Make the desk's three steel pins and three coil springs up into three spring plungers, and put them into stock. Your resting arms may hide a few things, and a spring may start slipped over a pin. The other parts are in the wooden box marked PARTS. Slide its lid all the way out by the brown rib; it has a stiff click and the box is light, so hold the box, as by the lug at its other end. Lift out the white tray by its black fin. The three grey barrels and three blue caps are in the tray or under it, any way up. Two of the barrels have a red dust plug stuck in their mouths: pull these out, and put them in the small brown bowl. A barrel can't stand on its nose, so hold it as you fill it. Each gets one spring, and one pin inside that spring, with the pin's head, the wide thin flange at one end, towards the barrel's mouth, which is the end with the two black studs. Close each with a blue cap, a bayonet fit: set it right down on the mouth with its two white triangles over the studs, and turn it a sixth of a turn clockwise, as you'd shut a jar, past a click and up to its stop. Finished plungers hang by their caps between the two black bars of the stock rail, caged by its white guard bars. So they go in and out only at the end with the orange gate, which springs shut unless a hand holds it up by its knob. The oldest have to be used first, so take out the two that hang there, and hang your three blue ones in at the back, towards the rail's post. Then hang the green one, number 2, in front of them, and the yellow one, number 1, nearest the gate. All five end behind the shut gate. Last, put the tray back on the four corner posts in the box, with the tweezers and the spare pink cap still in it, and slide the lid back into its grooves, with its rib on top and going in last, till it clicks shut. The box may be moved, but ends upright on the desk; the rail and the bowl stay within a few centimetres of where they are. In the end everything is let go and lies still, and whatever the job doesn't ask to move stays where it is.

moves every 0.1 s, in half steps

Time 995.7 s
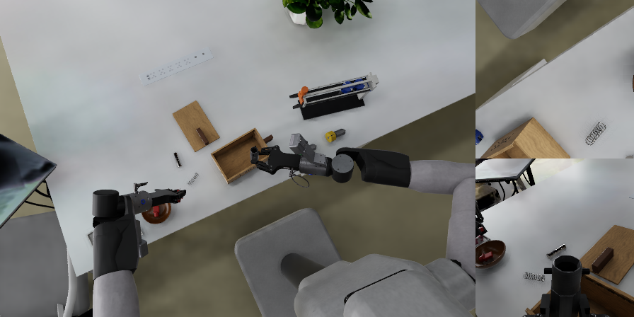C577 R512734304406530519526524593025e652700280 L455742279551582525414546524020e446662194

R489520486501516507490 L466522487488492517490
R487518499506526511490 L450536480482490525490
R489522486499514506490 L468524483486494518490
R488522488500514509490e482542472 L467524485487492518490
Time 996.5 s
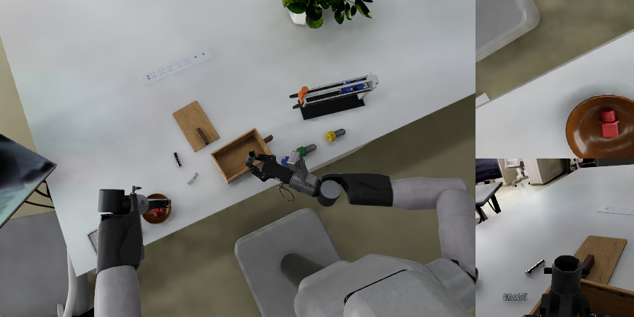C577 R509741304411518541545524586025e646712273 L439754272522597511402521504020e447660196

L466524483488492517490
R498496499 L470526484488492517490
R498496499 L454532480487488525490
L470526484490492517490
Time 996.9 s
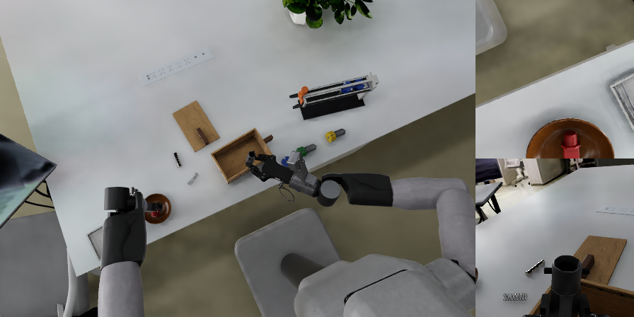C577 R509741304411518541545524586025e646712273 L431759268506600503400506496020e447662198

L485528489494496508490e503496517
L487532494497496507490e504494520
L480528491495498511490
L487522494497498507490
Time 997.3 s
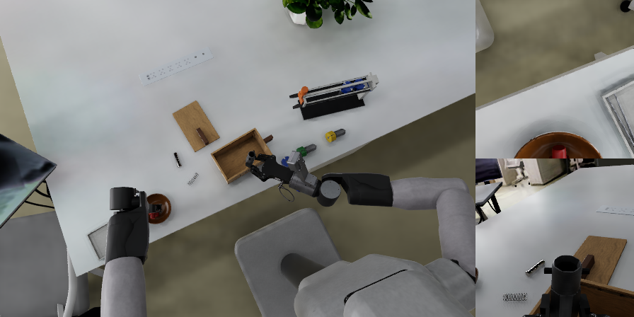C577 R509740304411518541545524586025e646712273 L428765266501600501400501493020e448662201

L495516496
L496512498e504492515
L497514501e505488518
L492512499
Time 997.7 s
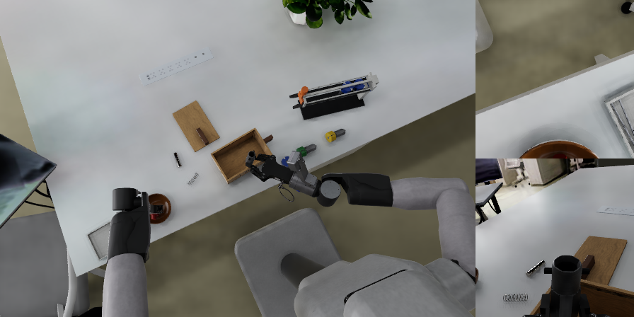C577 R509740304411518541545524586025e646712273 L428768266501600500400501493020e448661203

L494512499
L498514499
L499514497
L498508499
